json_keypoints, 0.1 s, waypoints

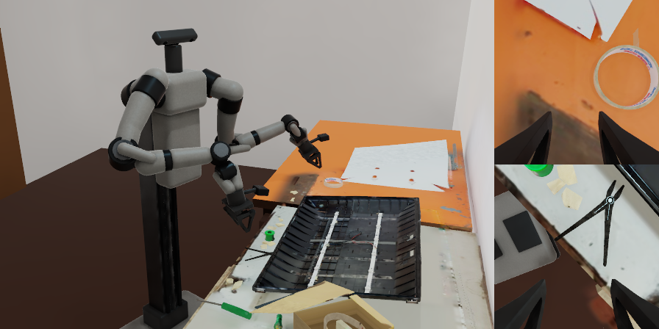R 416 -83 109, 9 22 -97, 93 -37 1, 56. L 249 620 82, 34 47 -82, 81 -59 0, 39. Base. Camera 1349 -1167 839, -61 72 -34, 76 65 0
{"right": {"points": [404.8, -108.6, 225.5, 380.6, -68.7, 108.6, 451.1, -96.9, 109.1]}, "left": {"points": [208.9, 564.2, 179.6, 273.4, 602.9, 81.5, 225.4, 638.0, 81.8]}, "base": [0.0, 0.0, 0.000]}

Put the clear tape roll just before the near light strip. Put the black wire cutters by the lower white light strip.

{"right": {"points": [404.6, -108.1, 225.9, 380.9, -67.6, 109.1, 451.3, -96.1, 109.6]}, "left": {"points": [208.7, 564.1, 179.6, 272.9, 603.6, 81.6, 224.9, 638.2, 82.0]}, "base": [4.9, -0.2, -0.003]}
